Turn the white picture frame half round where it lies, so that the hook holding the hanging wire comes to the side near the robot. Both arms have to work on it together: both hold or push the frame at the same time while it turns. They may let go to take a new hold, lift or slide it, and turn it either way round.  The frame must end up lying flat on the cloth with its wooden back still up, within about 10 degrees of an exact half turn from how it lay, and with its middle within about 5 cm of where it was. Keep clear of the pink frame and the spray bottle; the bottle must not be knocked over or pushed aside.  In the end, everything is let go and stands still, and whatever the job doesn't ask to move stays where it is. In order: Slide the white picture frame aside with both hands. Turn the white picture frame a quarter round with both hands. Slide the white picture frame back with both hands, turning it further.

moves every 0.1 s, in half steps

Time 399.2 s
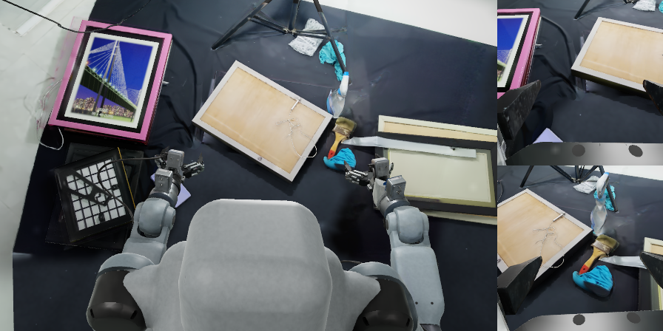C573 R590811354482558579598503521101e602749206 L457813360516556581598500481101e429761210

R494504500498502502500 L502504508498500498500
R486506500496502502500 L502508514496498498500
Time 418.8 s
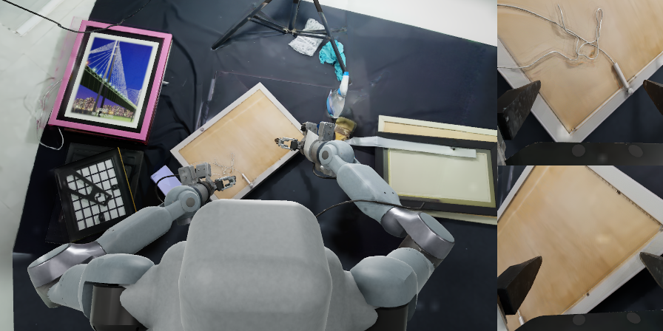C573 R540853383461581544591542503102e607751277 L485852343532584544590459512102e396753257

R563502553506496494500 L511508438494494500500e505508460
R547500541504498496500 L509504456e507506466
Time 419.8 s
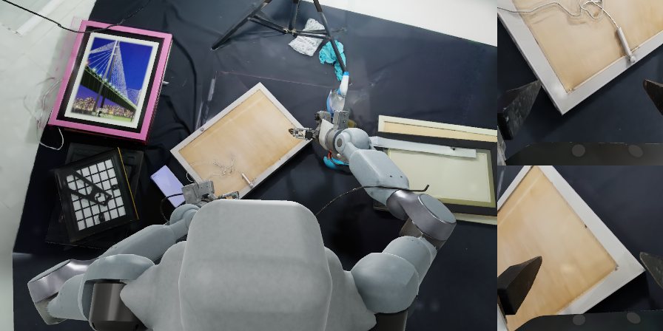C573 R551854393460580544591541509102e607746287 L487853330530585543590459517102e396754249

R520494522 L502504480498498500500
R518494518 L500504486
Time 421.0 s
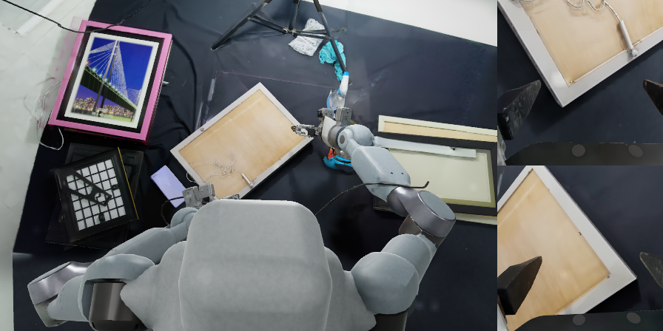C573 R553854395460580544591540510102e607745288 L487854328530585543590459518102e396754248

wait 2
R496500506502500500500 L498502498
R492502514 L496506494
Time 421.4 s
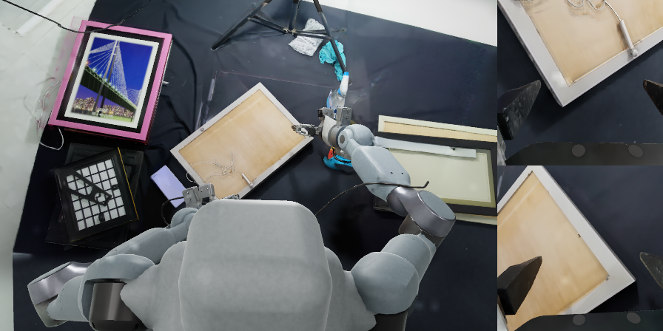C573 R553854396461580545591539510102e606746289 L487854328530585543590459518102e396754247

R488532514502500500500 L496534494498498500500
R486558514 L496562494
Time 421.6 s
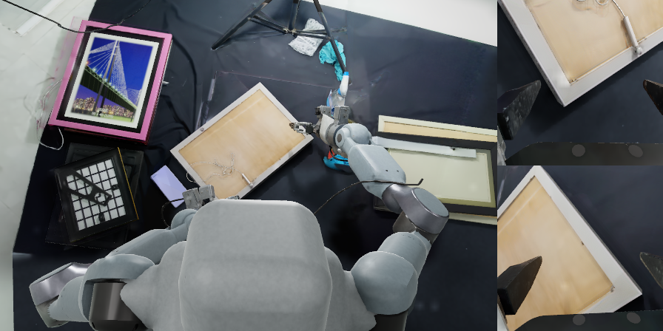C573 R551857399460579546591540511102e602747291 L487858327530585543589459519102e397755247

R496562500500500498500 L494558496
R496538490 L500536508
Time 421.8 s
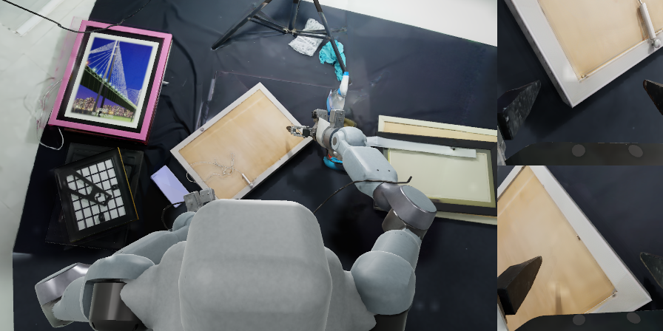C573 R550862399460579547591539511102e598749292 L487863327529586542589460520102e400757247

R490522484 L514520520
R472516476 L522506524
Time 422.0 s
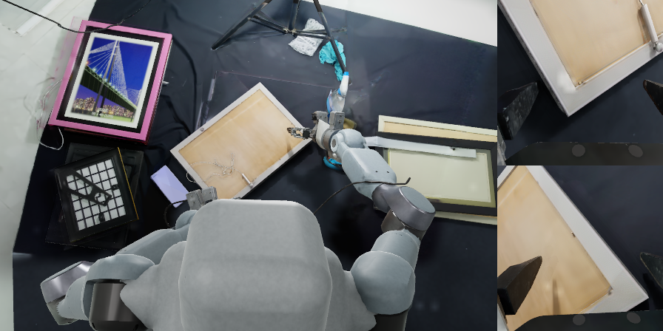C573 R551863398461579547592539511102e598749292 L488865328529586542589460520102e401758248

R462512475 L520498522
R468506479 L512494524
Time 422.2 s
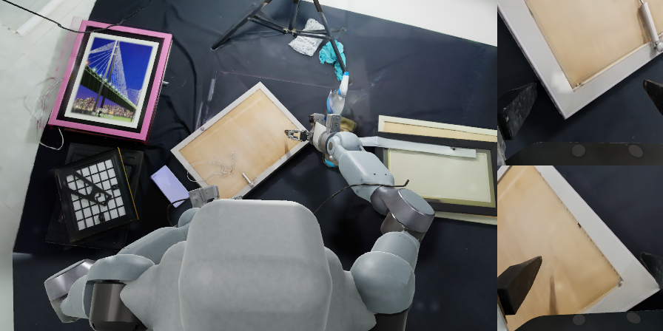C573 R549865396462580547592537510102e598750291 L490866329528587541590461520102e403759250

R470504478 L512490528
R474504470496500504500 L501490536504502498500
